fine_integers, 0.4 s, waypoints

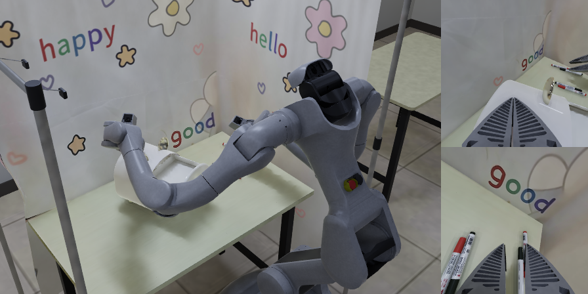R 586 -206 93, 71 -9 -70, 32 -84 43, 38. L 620 242 251, 52 -55 -66, -73 -69 0, 0. Camera -794 1015 1332, 63 -53 -56, -64 -77 0
58597,-20638,9265,25653,6866,10329,3806,62029,24235,25096,23851,-10288,10877,0

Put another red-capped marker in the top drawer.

63967,-26210,6357,29210,5132,8907,3750,62028,24237,25097,23845,-10283,10859,0
